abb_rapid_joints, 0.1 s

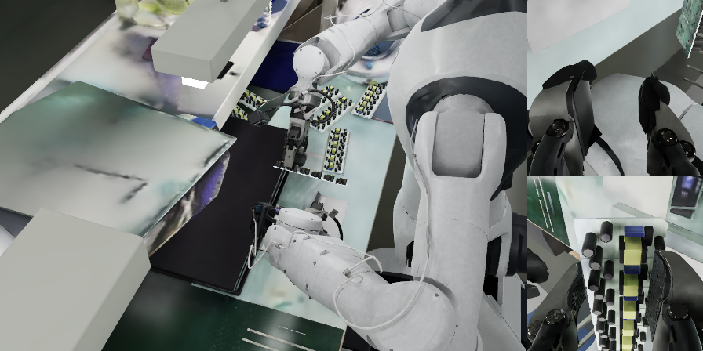R joints -30 -45 15 -110 34 40 36, 325 4 150, 0 67 -75, 0 -75 -67, 43. L joints 93 -13 -65 -125 -27 5 -44, 217 156 154, 0 -76 -65, -2 -65 76, 27. Camera 90 878 1044, 23 -66 -72, -94 -33 0
T_ROB_R: MoveAbsJ [-30.0,-45.1,14.8,-110.4,34.0,40.5,36.3], vmax, fine, tool0;
T_ROB_R: g_MoveTo 42.7;
T_ROB_L: MoveAbsJ [93.4,-12.7,-64.7,-125.1,-27.2,4.6,-43.8], vmax, fine, tool0;
T_ROB_L: g_MoveTo 27.5;

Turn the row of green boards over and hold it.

T_ROB_R: g_MoveTo 0.1;
T_ROB_L: MoveAbsJ [90.1,-19.1,-64.0,-128.4,-23.5,13.2,-45.4], vmax, fine, tool0;
T_ROB_L: g_MoveTo 28.0;
